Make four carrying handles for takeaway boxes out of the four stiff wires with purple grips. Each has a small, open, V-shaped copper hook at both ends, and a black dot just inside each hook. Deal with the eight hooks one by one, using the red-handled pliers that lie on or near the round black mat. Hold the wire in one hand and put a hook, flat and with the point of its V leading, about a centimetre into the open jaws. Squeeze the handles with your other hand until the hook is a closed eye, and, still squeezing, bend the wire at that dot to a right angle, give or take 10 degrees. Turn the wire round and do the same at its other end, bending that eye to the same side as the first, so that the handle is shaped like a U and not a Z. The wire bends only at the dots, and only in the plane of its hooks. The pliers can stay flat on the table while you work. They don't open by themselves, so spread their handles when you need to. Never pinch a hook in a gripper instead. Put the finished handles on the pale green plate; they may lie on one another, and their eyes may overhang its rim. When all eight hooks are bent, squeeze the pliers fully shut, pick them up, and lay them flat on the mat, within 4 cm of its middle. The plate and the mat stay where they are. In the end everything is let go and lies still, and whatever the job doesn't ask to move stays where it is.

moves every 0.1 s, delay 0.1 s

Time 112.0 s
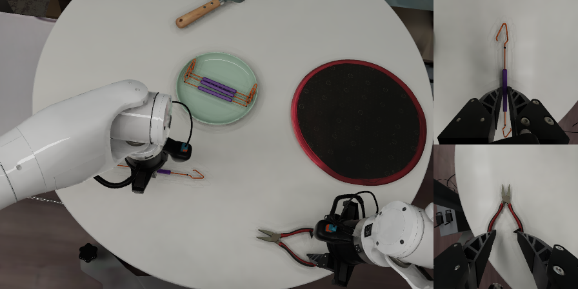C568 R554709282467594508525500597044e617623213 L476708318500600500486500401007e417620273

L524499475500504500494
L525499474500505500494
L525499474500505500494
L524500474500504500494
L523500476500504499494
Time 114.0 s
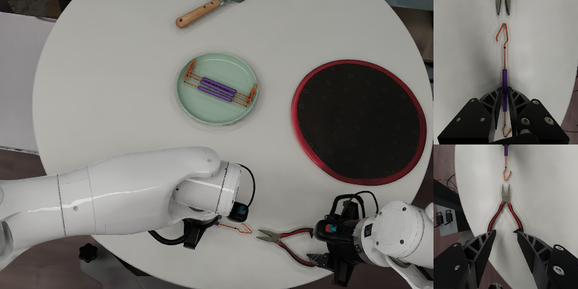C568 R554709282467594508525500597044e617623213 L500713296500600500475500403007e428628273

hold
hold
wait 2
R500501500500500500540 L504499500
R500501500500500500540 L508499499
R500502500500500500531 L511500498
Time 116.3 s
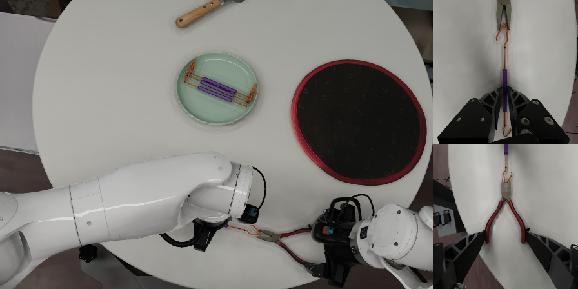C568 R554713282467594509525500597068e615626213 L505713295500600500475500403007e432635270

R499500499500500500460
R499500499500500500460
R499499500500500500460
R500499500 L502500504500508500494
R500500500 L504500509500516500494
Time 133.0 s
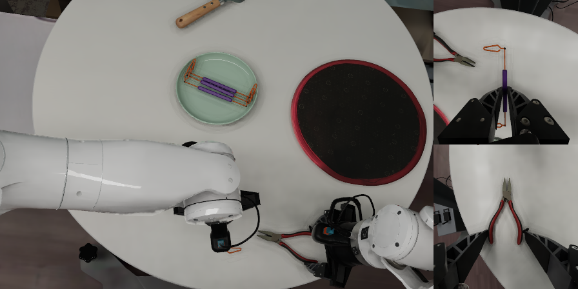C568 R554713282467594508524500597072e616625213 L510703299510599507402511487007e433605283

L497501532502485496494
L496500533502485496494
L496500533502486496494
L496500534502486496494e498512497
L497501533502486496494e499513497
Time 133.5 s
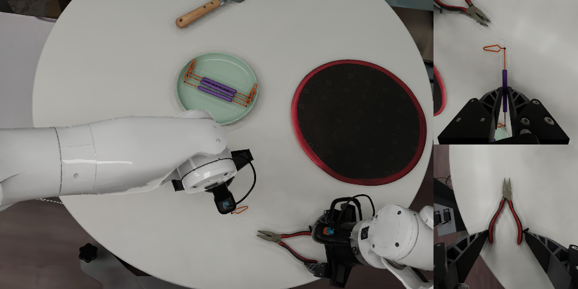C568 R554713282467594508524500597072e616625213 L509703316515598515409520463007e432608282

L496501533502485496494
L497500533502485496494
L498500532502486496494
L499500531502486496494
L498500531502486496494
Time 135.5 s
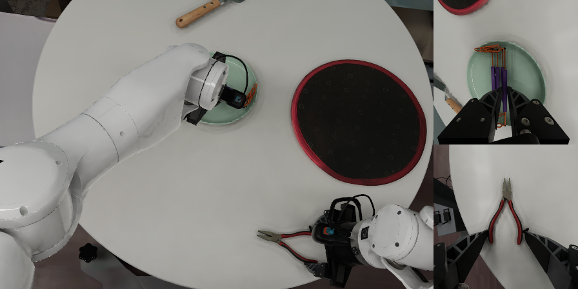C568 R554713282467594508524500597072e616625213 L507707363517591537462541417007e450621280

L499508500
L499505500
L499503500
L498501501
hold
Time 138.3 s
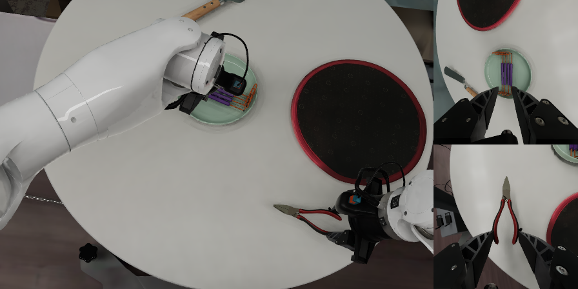C568 R562698292468594510531500595048e618618217 L504683358517591537462541417025e435610282

R520499530501506500490
R520499530501505500490
R520500530500505500490
R520500530500506500490
R520499530501506500490
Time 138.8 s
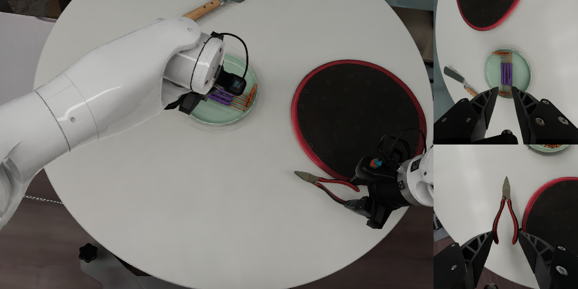C568 R572698307469594513540501592048e615625223 L504683357517591537462540417025e435610282

R520499530501506500490
R520499529500506500490
R520499529500506500490
R520499530500506500490
R519499530500506500490
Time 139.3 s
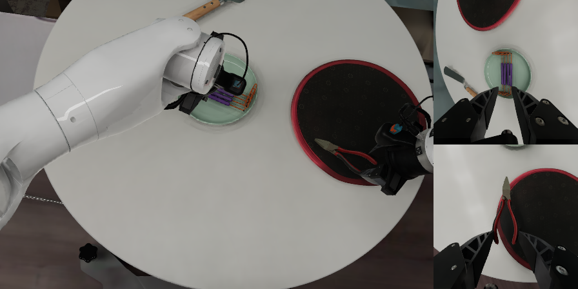C568 R582698321471594516550500587048e611629233 L504683357517591537462540417025e435610282

R519499530501506500490
R520499529501506500490
R520500528500506500490
R519500528500506500490
R518501528500506500490e490492528
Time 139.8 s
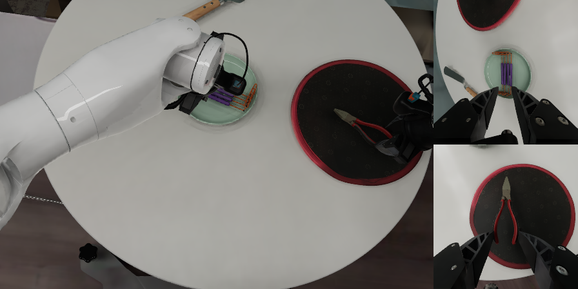C568 R592699336473594520558500581048e606631244 L504683357517591537462540417025e435610282

R514508521500504501490e491493523
R511514514500503500490
R505518506
R501516502
R500514500
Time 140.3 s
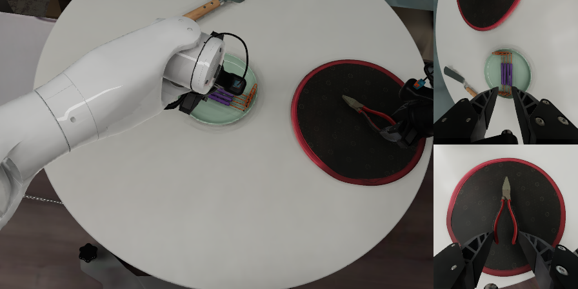C568 R598704344473594522563500578048e601630253 L504683357517591537462540417025e435610282

R500512499
R500509499
R500508499
R500508500
R500508500
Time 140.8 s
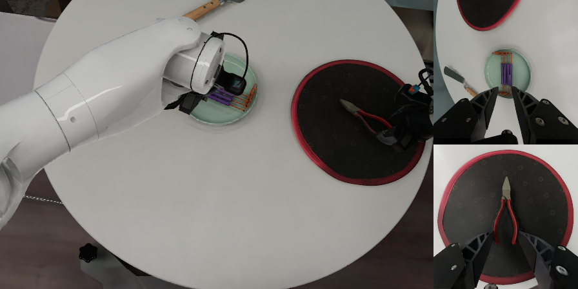C568 R598709344473594522563500578048e599632254 L504683357517591537462540417025e435610282

R500508500
R500506500
R500503500
hold
hold
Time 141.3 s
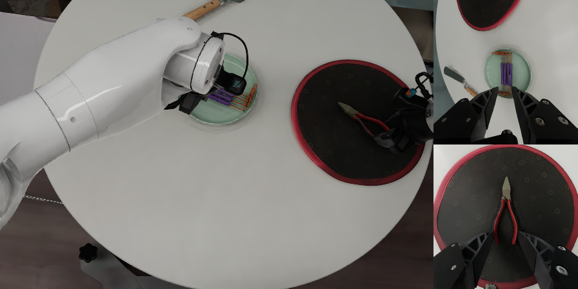C568 R598712344473594521563500578048e598632255 L504683357517591537462540417025e435610282

hold
R500500500500500500524
R500500500500500500524
R500495500500500500520
R500489500
R500480500
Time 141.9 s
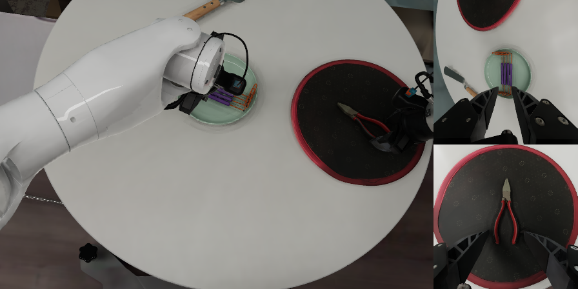C568 R597711344474594521563500578070e599632254 L504683357517591537462540417025e435610282

R500473501
R500468501
R500465502
R500470502
R500475502
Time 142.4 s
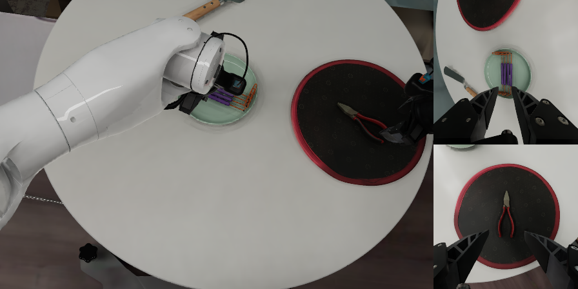C568 R598697344474594521563500578071e603628252 L504683357517591537462540417025e435610282

R500486501
R500494501e504493500
Re503495500
R502499499
hold
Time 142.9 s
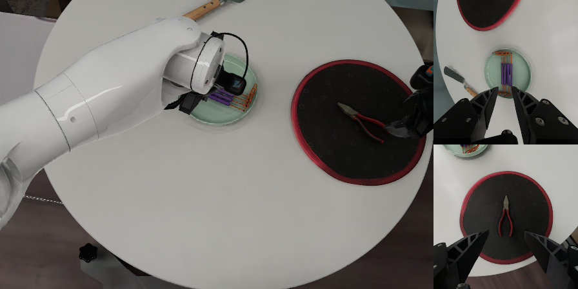C568 R597692344473594521563500578071e605625252 L504683357517591537462540417025e435610282

hold
hold
hold
hold
hold
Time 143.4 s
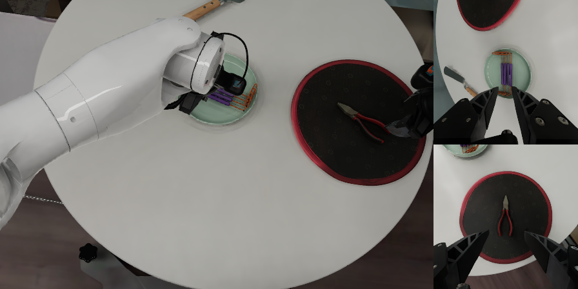C568 R598692344474594522563500578071e605625252 L504683357517591537462540417025e435610282

hold
hold
hold
hold
hold
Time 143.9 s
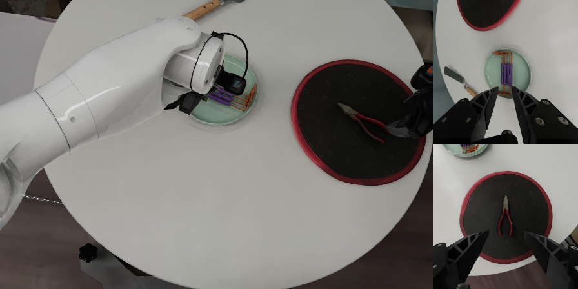C568 R598692344473594521563500578071e605625252 L504683357517591537462540417025e435610282

hold
hold
hold
hold
hold
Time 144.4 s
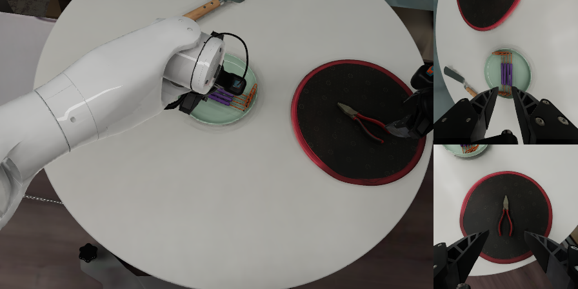C568 R598692344473594521563500578071e605625252 L504683357517591537462540417025e435610282

done
